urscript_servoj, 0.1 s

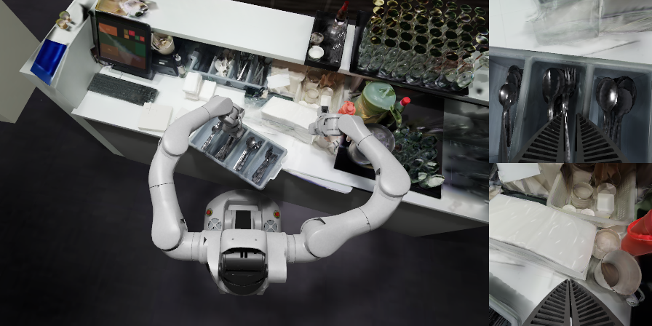R joints 47 -67 -125 -97 134 -46 -38, 608 -349 213, 42 0 -91, -1 -100 -1, 0. L joints -33 15 120 -64 -144 58 31, 596 49 141, 18 -5 -98, -43 -90 -3, 16. Camera -49 8 1393, 37 -1 -93, 2 -100 1
servoj([0.8235, -1.1695, -2.1805, -1.6846, 2.3382, -0.8076, -0.6609]) # right
rq_move(255) # right
servoj([-0.5728, 0.2653, 2.0933, -1.1100, -2.5197, 1.0132, 0.5491]) # left
rq_move(222) # left

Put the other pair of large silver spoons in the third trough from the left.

servoj([-0.5440, 0.2496, 2.0936, -1.0315, -2.4632, 1.0536, 0.5004]) # left
